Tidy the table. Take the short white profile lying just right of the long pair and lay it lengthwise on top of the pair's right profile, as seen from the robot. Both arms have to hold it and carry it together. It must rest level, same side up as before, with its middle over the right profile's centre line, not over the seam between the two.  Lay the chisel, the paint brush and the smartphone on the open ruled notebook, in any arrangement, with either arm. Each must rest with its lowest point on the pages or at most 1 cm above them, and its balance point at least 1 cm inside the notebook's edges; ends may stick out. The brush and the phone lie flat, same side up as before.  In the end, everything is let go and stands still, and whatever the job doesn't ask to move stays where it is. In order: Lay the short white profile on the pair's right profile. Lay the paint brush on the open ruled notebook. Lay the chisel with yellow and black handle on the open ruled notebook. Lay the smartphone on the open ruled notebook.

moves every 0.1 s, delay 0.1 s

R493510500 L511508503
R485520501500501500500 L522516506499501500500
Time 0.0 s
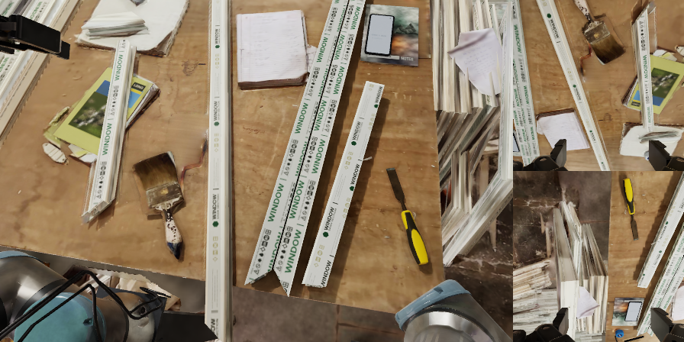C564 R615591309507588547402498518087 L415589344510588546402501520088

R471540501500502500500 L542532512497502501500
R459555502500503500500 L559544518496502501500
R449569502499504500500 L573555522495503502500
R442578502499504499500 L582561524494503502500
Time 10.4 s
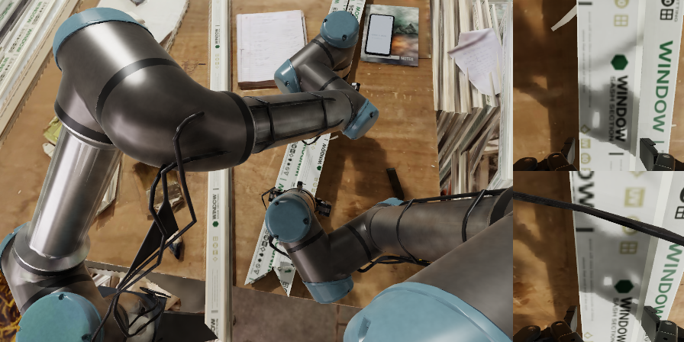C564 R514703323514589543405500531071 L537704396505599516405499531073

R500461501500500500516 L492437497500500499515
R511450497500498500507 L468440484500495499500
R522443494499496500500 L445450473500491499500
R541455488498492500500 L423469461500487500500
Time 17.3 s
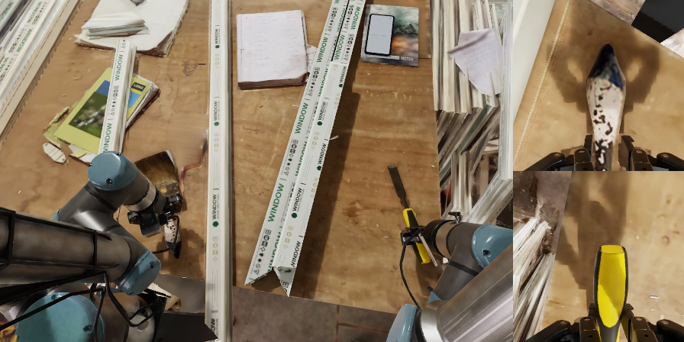C564 R581710302496594534401500489030 L423712315500600500406499465035

R496429507 L501457501
R483436527 L500451508
R471442547500501500490 L501444516
R459457568 L500450532500502500490
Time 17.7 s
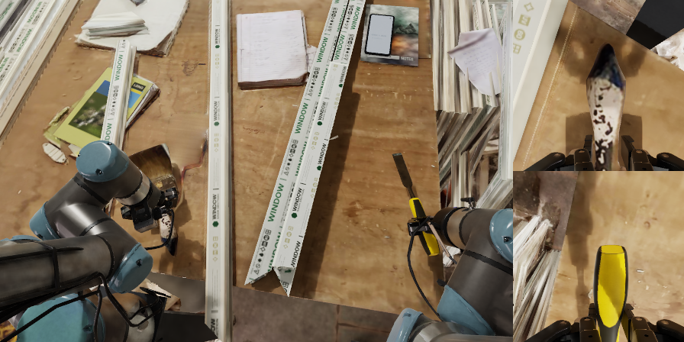C564 R579693306496594534401500489030 L423701316500600500406499465035

R450472583 L500458546500504500490
R444484593500502500490 L500472558500505500490
R441493597 L500483566500506499490
R439497600 L500492571500506500490
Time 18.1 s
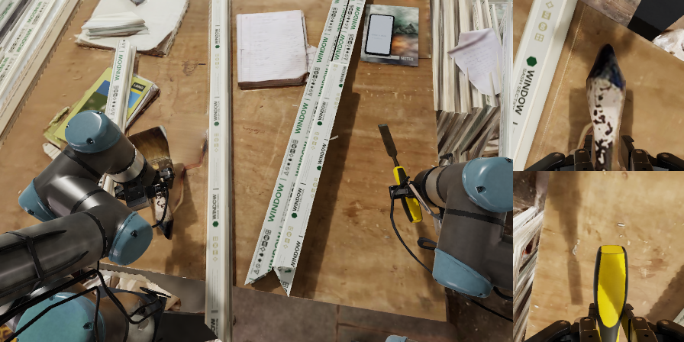C564 R570687323497594534401500490030 L423692325500600500406499467035

R439499600500502500490 L500497574500506500490
R439500600 L500500575500506500490
R439500600 L500501575500506500490
R439500600500502500490 L500502575500506500490
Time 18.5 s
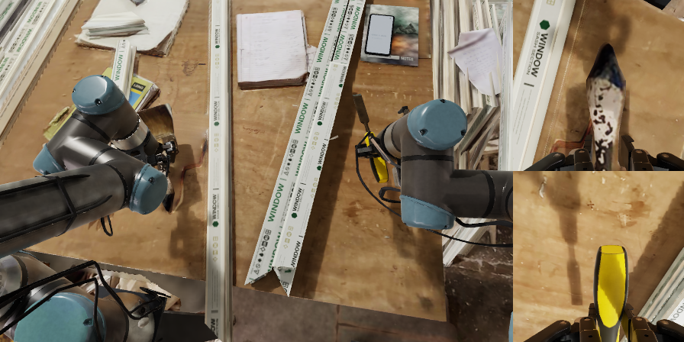C564 R554686350497594534400500491030 L424690345500600500404500472035

R439500601 L500502576500506500490
R439500601 L500502576500506500490
R440500601500502500490 L500502576500506500490
R440500600 L500502576500506500490
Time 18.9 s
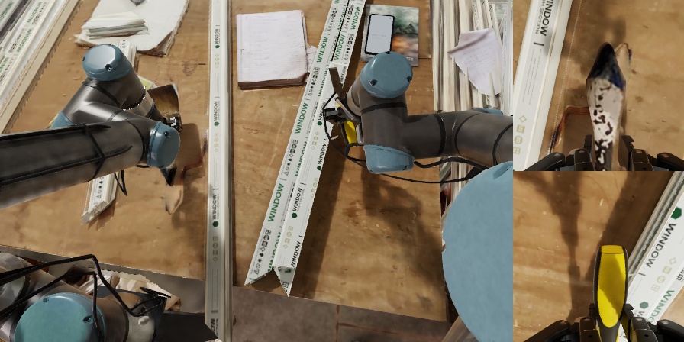C564 R540686375497594534400500493030 L424691362500600500403500477035

R440500600 L500502575500506500490
R440500600500502499490 L500502575500506500490
R440500600 L499502575500506500490
R440500600 L499502575500506500490
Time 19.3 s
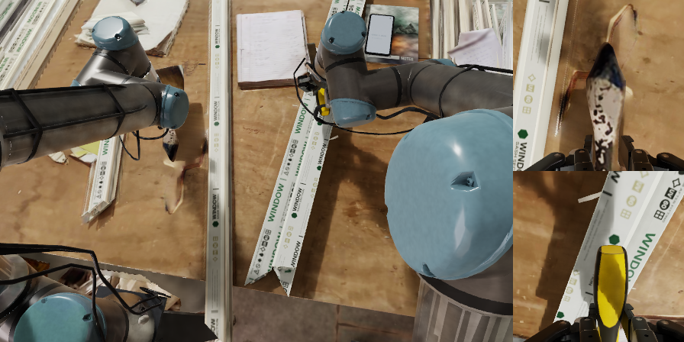C564 R526686399498594534400500494030 L424691380500600500402500482035

R441500599500502500490 L499502575500506500490
R441501599 L500502575500506500490
R441501599 L500502575500506500490
R444514593500502500490 L500502575500506500490
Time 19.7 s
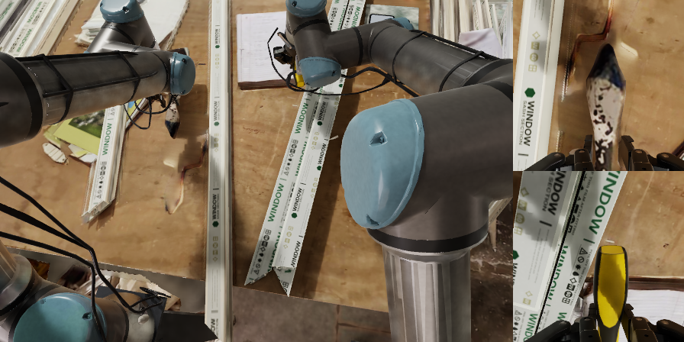C564 R514686420498594534400500495030 L425691396500600500401500486035

R448527586 L500502576500506500490
R460542565 L500502574500505500490
R471552545 L499503573500505500490
R483552526 L499502565500505500490
